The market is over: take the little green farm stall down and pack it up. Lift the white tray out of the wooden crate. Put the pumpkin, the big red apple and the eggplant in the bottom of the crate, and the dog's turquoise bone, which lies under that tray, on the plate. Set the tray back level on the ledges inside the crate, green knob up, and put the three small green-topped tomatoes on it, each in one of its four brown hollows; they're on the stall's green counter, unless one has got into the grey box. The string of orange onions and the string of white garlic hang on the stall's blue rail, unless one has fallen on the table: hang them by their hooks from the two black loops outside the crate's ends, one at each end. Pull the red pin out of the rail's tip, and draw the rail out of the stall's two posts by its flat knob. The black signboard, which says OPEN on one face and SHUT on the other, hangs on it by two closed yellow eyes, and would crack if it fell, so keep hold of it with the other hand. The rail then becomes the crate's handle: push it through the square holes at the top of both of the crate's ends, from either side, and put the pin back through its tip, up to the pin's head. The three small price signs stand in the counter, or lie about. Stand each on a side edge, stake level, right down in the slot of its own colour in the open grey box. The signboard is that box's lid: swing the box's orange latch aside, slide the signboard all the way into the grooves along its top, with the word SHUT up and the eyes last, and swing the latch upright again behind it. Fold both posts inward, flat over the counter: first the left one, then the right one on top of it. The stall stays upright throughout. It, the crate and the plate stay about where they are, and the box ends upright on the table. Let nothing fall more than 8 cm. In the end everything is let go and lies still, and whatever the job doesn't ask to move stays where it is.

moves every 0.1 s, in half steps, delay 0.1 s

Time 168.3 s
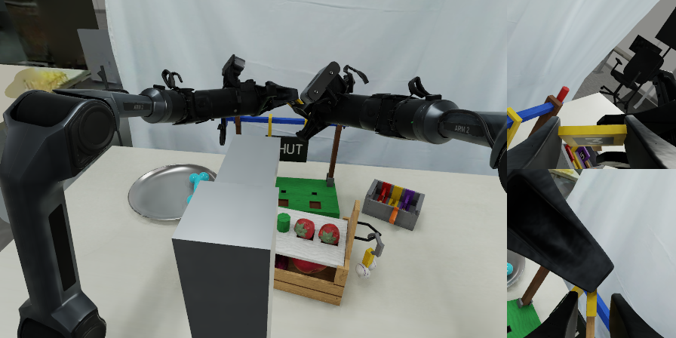C534 R522564410442523578561450561021 L519562412593506537534447423044

R500502498501498496478
R500502498501498496478
R500502498501500496492
R500502498500500498495
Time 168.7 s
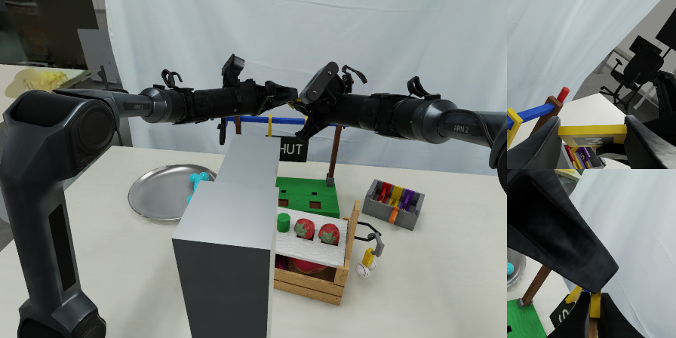C534 R521565410441523577561449561005 L519562413593506537534447423044

R500502498500500498495
R500502500500500498495
R500500500
hold
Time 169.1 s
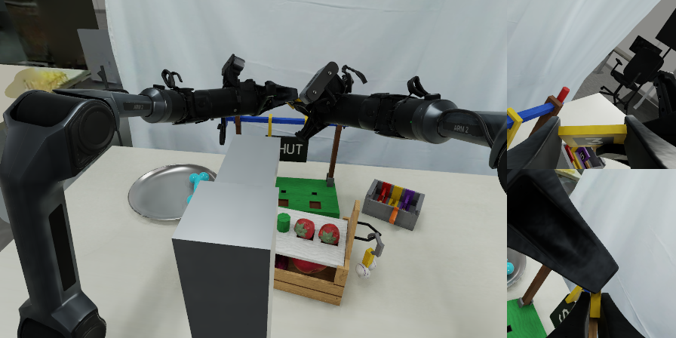C534 R521565410441524577561449561005 L519562413593506537534446423044

hold
hold
L500502500502500500514
L500502500502500500514
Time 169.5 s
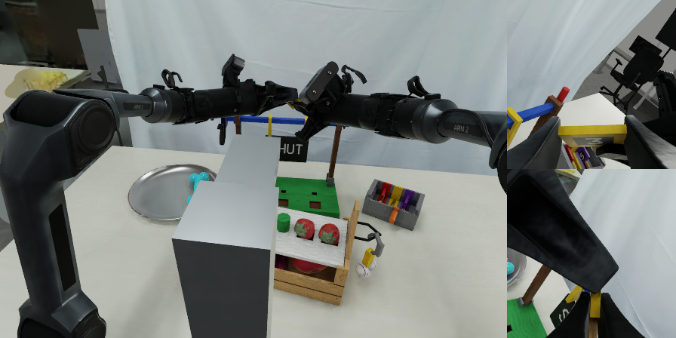C534 R521565410441524577560449561005 L519562413593506537534447423046

R521514507494514503495 L481502495500500500510
R540528515489528506495 L462502489
R574554522475550512495 L443500482498498500500
R601570528466568517495 L434496475
